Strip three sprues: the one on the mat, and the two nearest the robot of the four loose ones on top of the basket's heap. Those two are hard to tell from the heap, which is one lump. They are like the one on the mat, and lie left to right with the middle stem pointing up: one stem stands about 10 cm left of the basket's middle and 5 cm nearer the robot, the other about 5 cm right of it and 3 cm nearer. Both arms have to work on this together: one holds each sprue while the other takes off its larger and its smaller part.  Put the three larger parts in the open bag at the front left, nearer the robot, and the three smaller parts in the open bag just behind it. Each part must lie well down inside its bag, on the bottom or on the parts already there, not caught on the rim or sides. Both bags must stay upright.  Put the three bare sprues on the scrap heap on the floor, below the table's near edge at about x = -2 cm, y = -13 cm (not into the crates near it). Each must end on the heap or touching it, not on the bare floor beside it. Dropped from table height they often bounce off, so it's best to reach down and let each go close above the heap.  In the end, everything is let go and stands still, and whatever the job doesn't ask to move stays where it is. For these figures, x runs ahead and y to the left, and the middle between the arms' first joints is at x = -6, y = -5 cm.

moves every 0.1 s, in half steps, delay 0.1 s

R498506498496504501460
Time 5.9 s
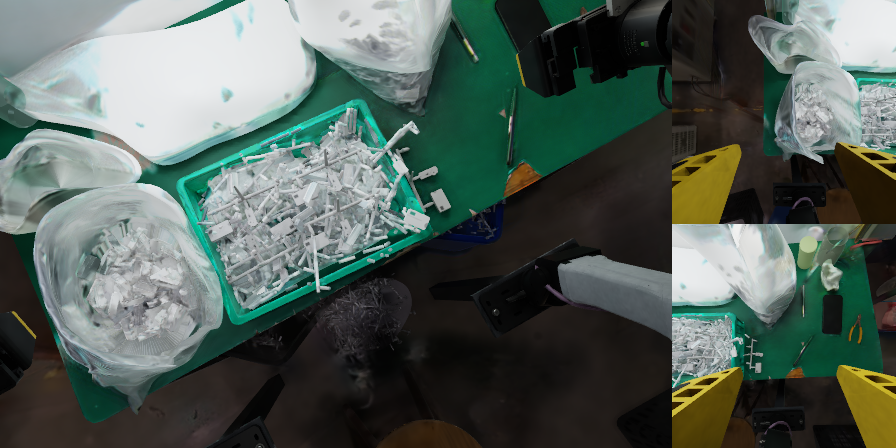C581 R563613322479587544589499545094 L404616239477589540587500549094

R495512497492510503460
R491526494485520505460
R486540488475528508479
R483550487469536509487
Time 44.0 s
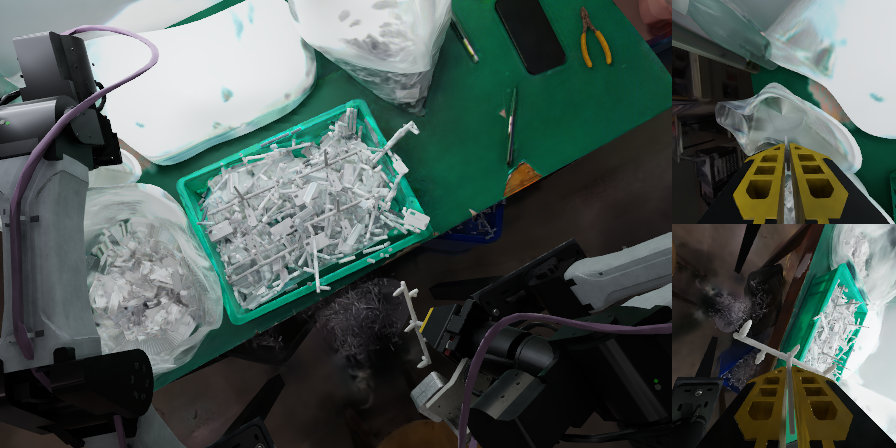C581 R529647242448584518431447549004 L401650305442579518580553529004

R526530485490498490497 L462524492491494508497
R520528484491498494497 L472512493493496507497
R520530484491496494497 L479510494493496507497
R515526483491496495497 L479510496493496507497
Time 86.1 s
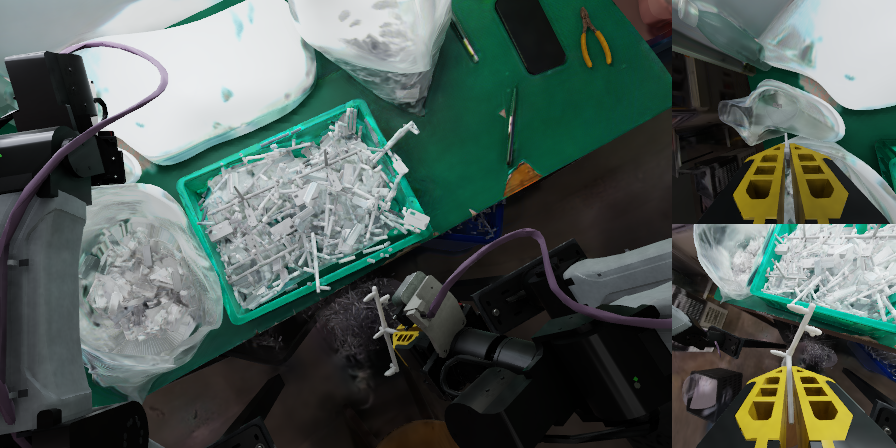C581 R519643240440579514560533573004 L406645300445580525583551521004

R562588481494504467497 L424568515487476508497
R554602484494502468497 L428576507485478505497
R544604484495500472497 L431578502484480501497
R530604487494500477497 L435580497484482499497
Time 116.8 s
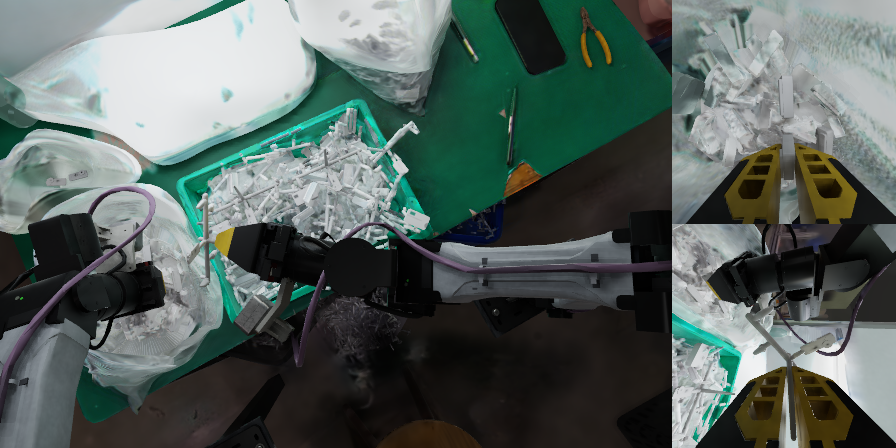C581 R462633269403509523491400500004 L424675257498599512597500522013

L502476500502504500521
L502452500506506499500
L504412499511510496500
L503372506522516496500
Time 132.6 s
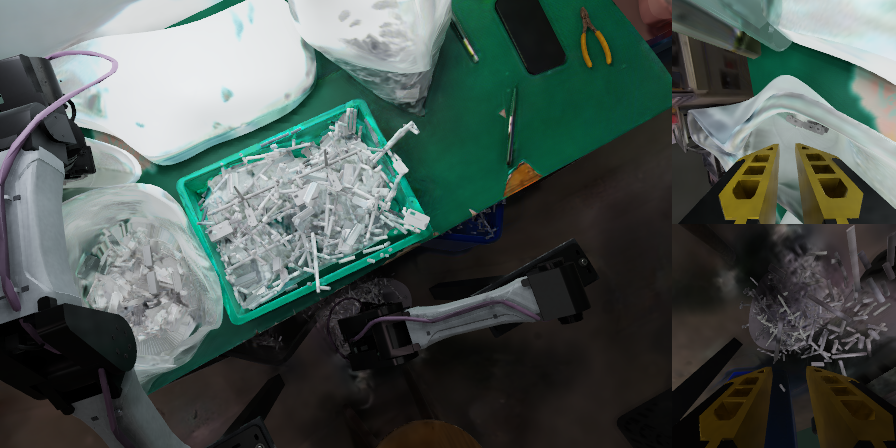C581 R527810238503600501402503519034 L383666303440580506578556528015

R470422491497500509500 L546446484
R474424492499500508500 L543452480498500500500
R481426495 L541454477496500501500
R485432497 L535452480
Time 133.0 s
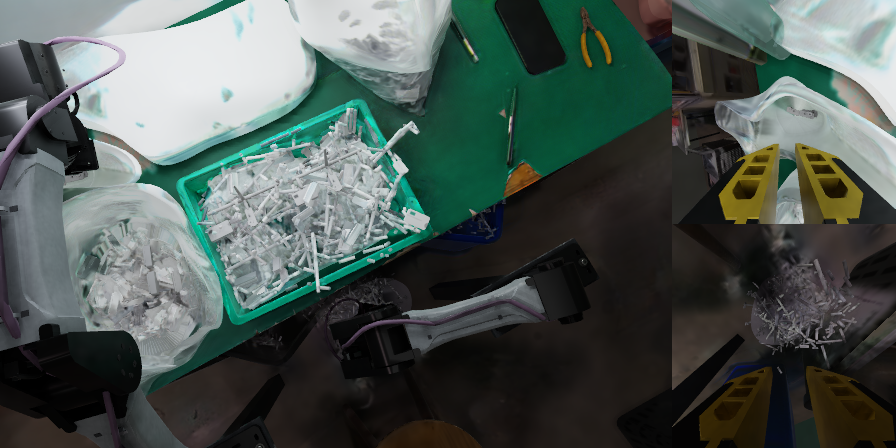C581 R525797237501600500402501519034 L391655303440580510579555528015

R486436498 L531446482501498504500
R486458498 L518462487
R488478500 L508484486
R490494500 L498500490
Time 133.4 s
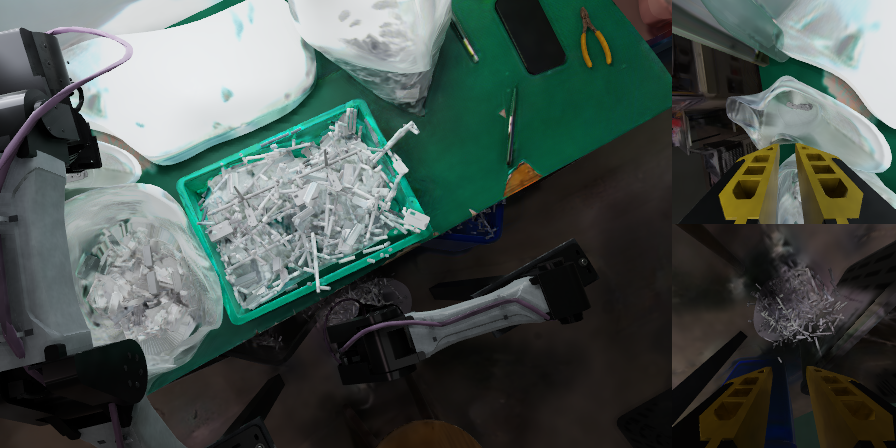C581 R524788237501600500402501519034 L396647301440579513579555527015

R494498501 L495508495496496503500
R496498501 L495508495
R494498501 L495508497
R494498501 L496508499
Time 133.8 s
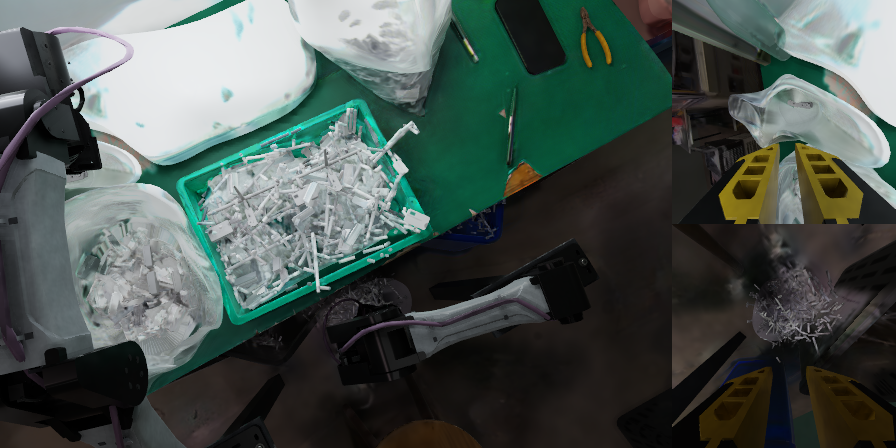C581 R524788237500600500402500519034 L396646300440579512578556528015

R496498501 L498508500
R496498501 L500510500
R496498499 L500510502
R496498499 L500510502
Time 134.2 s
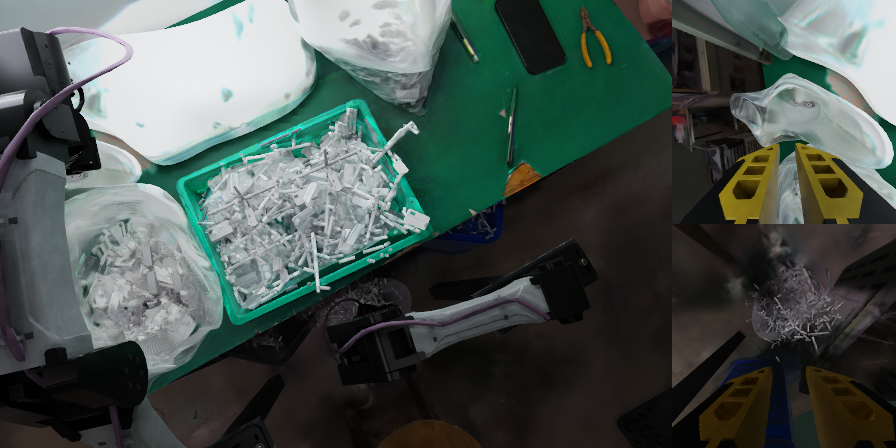C581 R523788237500600501402500519034 L396646300439578511577556529015

R498498498 L500510502
L500510502
L500508502
L500508500
L500508502
L500508500
L500508502
L500508502
L500508502
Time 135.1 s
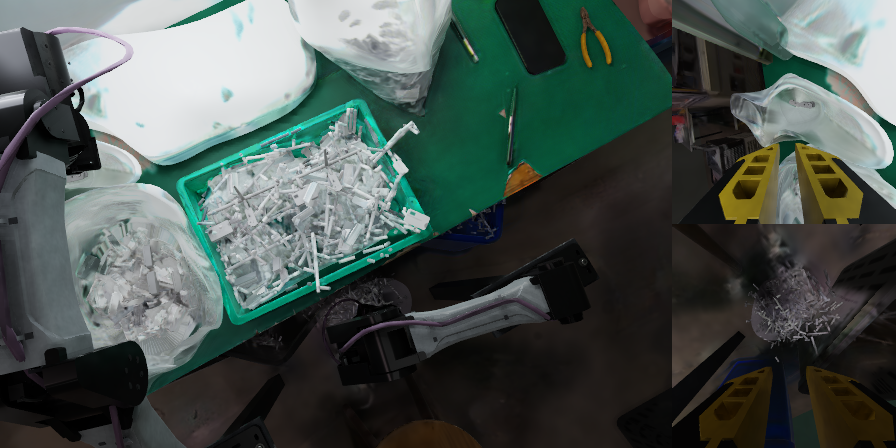C581 R523788237499600500402499519034 L396646300439578511577557529015

L500506500
hold
hold
hold
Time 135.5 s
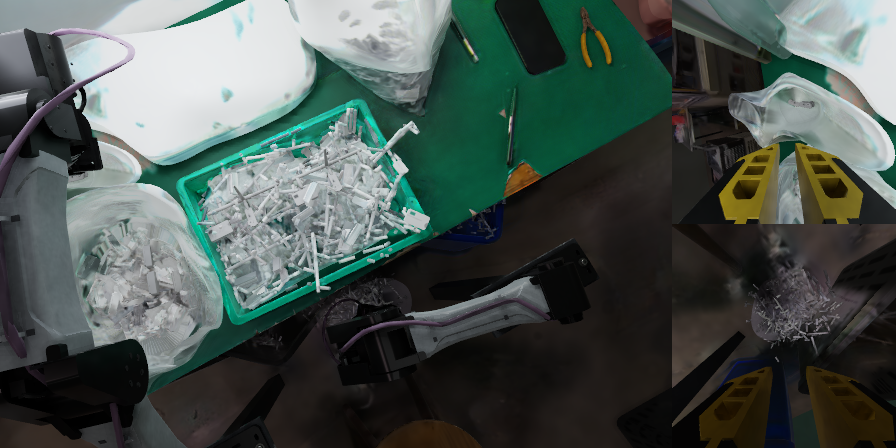C581 R523788237499600500402499519034 L396647300439578510578557528015

hold
hold
hold
hold
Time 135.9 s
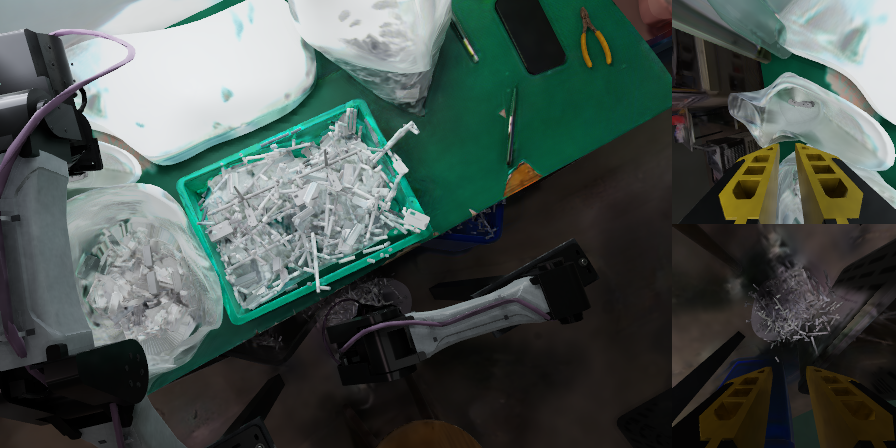C581 R523788237499600500402499519034 L396647300439579510578557528015

done
